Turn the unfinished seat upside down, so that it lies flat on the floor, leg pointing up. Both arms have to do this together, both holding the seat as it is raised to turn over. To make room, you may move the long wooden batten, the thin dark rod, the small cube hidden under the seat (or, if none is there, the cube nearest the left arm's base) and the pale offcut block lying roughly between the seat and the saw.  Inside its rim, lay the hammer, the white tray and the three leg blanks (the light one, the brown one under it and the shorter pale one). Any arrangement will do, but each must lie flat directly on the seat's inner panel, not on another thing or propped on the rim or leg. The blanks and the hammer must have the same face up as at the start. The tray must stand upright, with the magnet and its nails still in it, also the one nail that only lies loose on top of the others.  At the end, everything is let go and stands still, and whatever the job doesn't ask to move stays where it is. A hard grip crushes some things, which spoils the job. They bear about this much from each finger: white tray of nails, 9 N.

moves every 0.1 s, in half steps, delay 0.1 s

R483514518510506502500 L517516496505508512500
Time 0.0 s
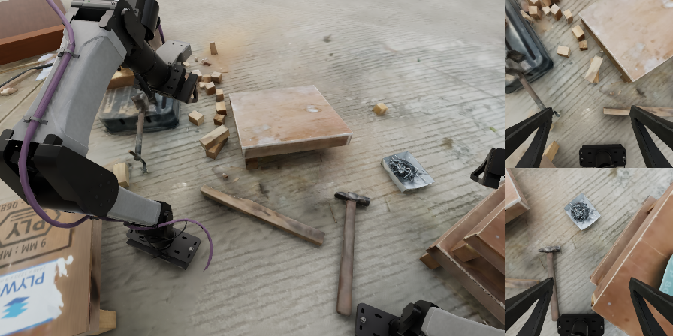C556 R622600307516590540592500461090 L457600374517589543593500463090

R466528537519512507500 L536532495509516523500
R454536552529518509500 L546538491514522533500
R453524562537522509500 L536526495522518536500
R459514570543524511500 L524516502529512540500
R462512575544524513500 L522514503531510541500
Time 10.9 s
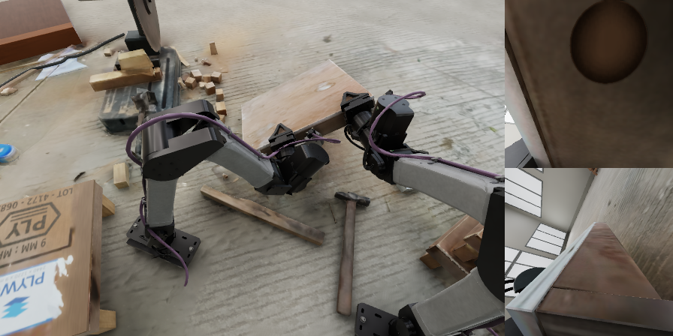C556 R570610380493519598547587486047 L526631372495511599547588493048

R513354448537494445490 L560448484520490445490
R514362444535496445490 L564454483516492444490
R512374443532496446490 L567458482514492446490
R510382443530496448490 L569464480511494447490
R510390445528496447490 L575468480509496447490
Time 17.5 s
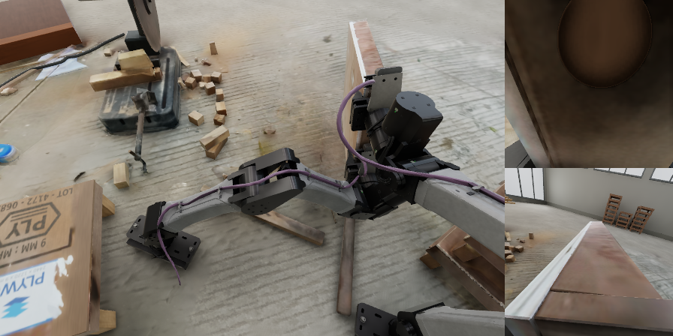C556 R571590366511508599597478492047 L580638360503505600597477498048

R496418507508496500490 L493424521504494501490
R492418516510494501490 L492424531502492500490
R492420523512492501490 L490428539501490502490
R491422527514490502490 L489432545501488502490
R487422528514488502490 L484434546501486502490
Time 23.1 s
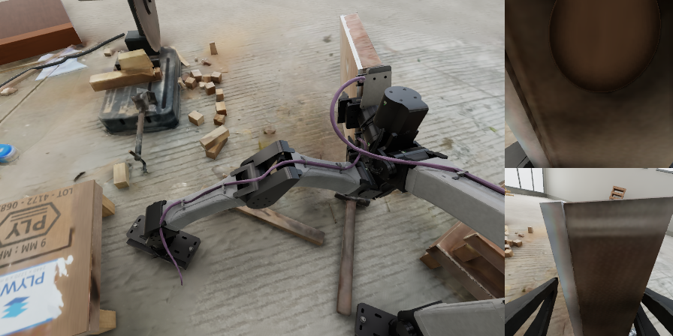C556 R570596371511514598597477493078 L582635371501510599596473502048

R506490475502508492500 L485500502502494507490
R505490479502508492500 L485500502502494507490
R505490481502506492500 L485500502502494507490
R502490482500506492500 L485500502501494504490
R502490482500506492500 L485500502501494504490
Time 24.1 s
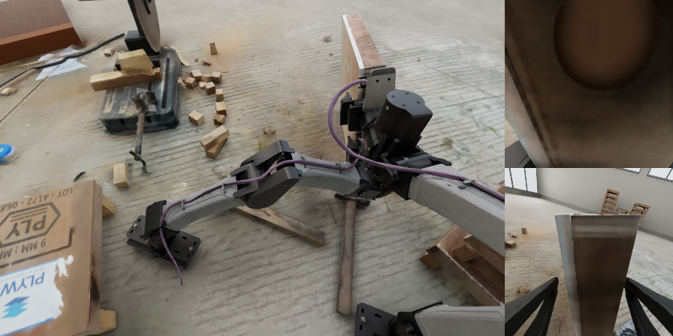C556 R572593367516511598596474488078 L582635371501510599597475502048

R498508501 L487500503501494502490
R498508501 L487500503501494502490
R498506501 L487500503501494502490
R498504501 L487500503501494502490
R498504501 L487498503501494502490
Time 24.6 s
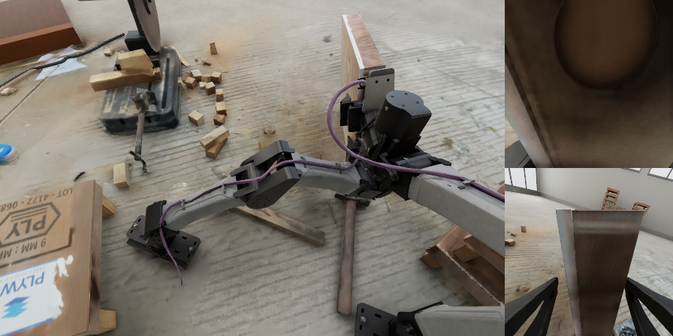C556 R571594367516512598596474488078 L582635371501510599597475502048

R498504501 L487500503501494502490
R498502501 L487500503501494502490
R500502502 L487500503501494502490
L487500503501494502490
L487498503501494502490
L487500503501494502490
L487500503501494502490
L487500503501494502490
R501502504498498500460 L487498503501494502490
R502502507500498500460 L487498503501494502490
R504502507500498500460 L487498503501494502490
R502502509498498500460 L489498501
R500502508498496500460 L491498502
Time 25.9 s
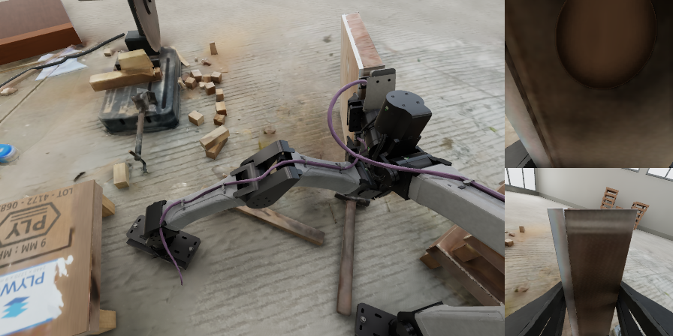C556 R572594367517512598596474487051 L581635371500510599597475503048

R498502510498496500460 L489498501
R498502510 L489498501
R498502510 L489498501
R498502510 L492498500
R498502510 L491498502
R498502508 L492498500
L498498493
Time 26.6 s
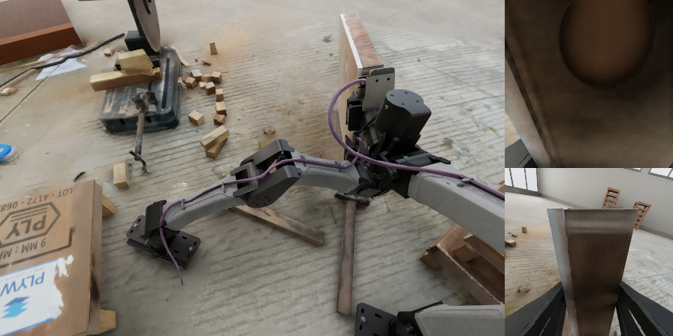C556 R571594368515512598596475489051 L580636372498510599597476504048

R504500499 L502496490
R507500498 L502496490
R504500499 L502496490
R504502499 L502496490
R504502499 L502496490
R504502499 L502496490
R504502499 L502496490
R504502499 L502496490
R504500499 L502496490
R504504499 L503496488500502500525
R502506499 L503496488500502500525
R502508499 L503496488500502498522
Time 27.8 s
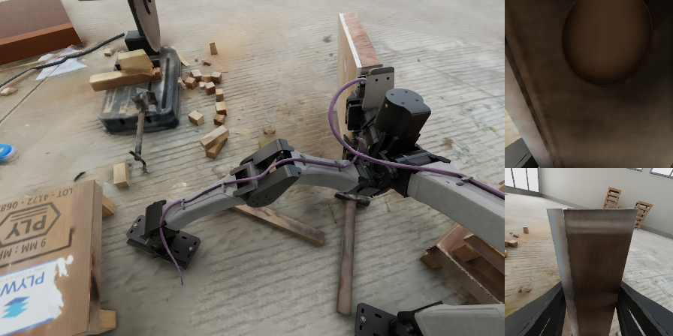C556 R571594369514513598596475490051 L578636373495509599598481507061

R507508498 L524496486497510481500
R507510498 L525494465500516477500
R507512498 L526492445500520477500
R506514500 L529490417500526475500
R511514499 L540482391501532473500
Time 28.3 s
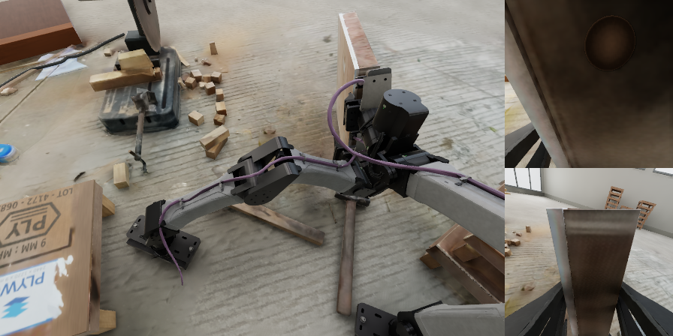C556 R570595369512513598597476491051 L575636373493507599599488508073

R517514498501504494490 L548478366502538469500
R521514499502506490490 L556472345502544469500
R527512499501508488490 L565468349502542468500
R531512500500510485490 L572466355500540467500
R535510501500512485490 L569466375499534463500
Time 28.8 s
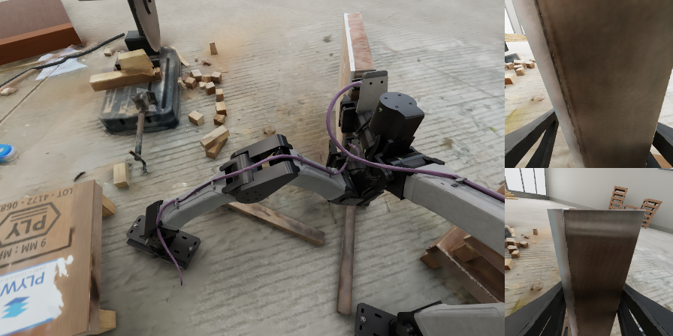C556 R567596369508513599598479495051 L572638367497506600600493503073

R539508500501514490490 L563460372499536456500
R541506500502516492490 L558458360495540453500
R543506501504518493490 L556458368496538451500
R543506501502518492490 L557456374496536451500
R546504499503518495490 L555456365494538449500
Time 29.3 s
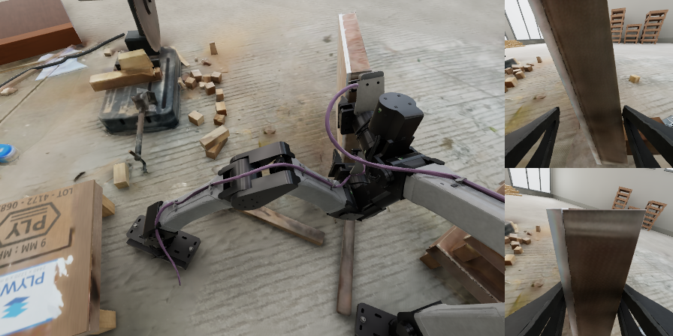C556 R566597369505515599597475498051 L573639357503506600600500497073

R548500500505520497490 L552450359491542444500
R548496500508522502490 L559436373490542435500
R548496500507524504490 L569424390487540429500
R546494499507524506490 L574422405486538424500
R541492500507522504490 L561430390486542426500
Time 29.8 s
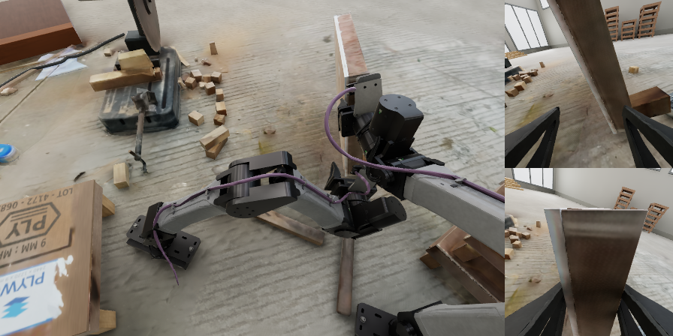C556 R566599369505516599596471500051 L570641348506504600599510494073

R537490499507522504490 L548434366483548428500
R537488499507522504490 L551434373484548426500
R535488499509520504490 L565428382482544423500
R533486498509520504490 L552428385481544421500
R533484500509520504490 L529436379480546425500
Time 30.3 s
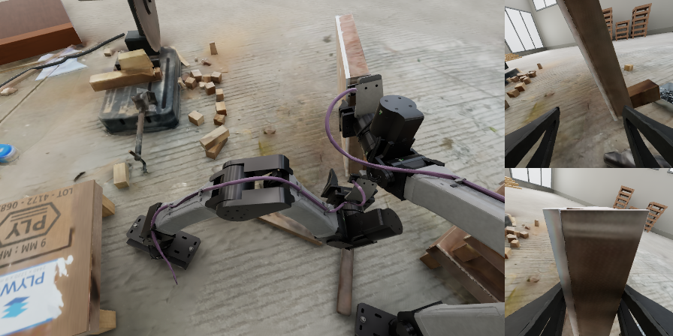C556 R567599369506516599596471499051 L567641341511504599599511489072

R529482499507518504490 L503438383480546425500
R525480500507516504490 L497438384478548422500
R521478499508512502490 L492440403477544420500
R516476500508510500490 L489444421477540420500
R511476499509506498490 L493446436474542425500
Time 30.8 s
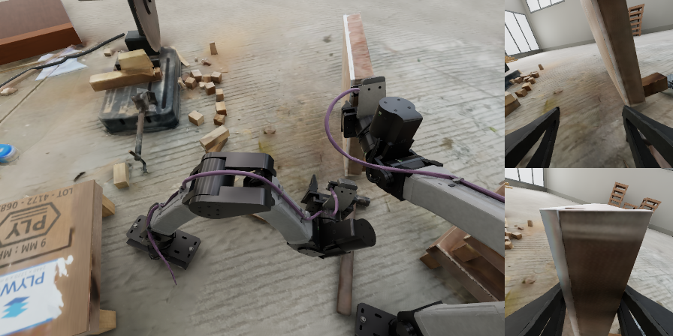C556 R570601369511517598596474493051 L552641336516504599598513483072

R506474500509504498490 L494448443472544431500
R500474498509500498490 L500450452470550439500
R496472499508498500490 L507456456469556445500
R494472500508496500490 L511462466467558452500
R492472500508496500490 L515466467468560457500
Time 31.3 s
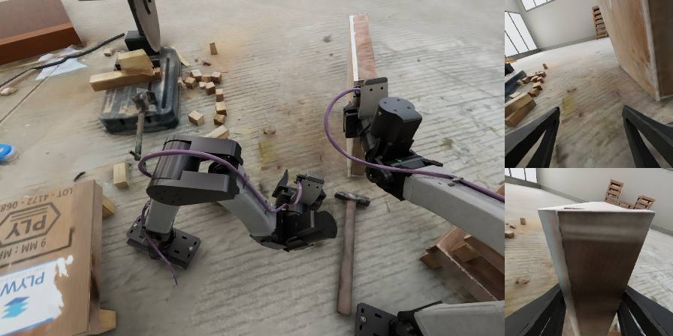C556 R572601369515517597596473490051 L533640340520508598596519479072

R492472500508496500490 L522464469465562458500
R492472500508496500490 L526464470467562461500
R481474501509496498490 L530464471466560463500
R473476501508496494490 L532464471467558467500
R458482504507494489490 L534466473467556469500
